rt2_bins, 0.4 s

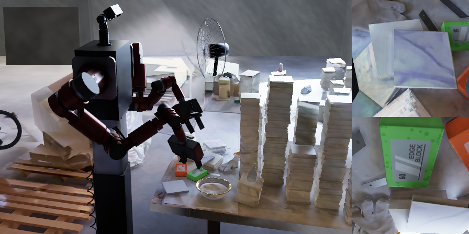R 423 -134 94, 25 39 -89, -84 54 0, 74. L 431 60 188, 50 -40 -77, -63 -78 0, 62. Camera 535 -1769 916, -11 93 -34, 99 11 0

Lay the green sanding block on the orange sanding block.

0 143 155 90 127 128 118 13 128 128 128 128 128 128 54
